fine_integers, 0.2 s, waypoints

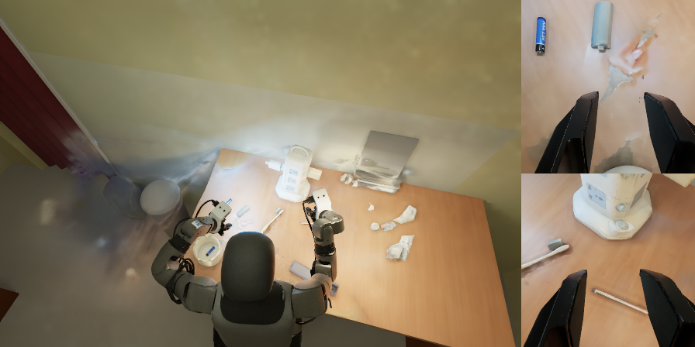R 348 -191 152, 68 28 -68, 37 -93 -1, 38. L 304 128 79, 45 -40 -80, -64 -77 2, 33. Camera -128 -25 1074, 56 3 -83, 5 -100 0
34842,-19111,15174,-26891,-5193,-11793,3806,30421,12778,7898,26108,-9411,8596,3279

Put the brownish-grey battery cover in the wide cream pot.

34846,-19117,15167,-26890,-5206,-11783,3870,33989,11446,6898,26320,-9493,8480,3849
